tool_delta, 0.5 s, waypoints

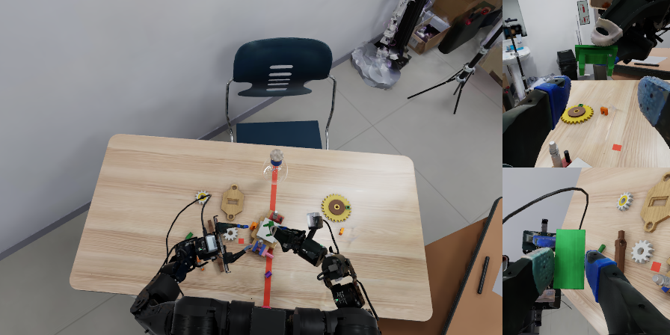R 78 999 295, -76 28 59, 52 81 28, 21. L 3 1013 276, 94 -28 20, 25 15 -96, 50. Camera 1249, 1 90 44, 100 -1 0

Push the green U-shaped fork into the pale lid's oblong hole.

R497486496506502505479 L500501501499500500500
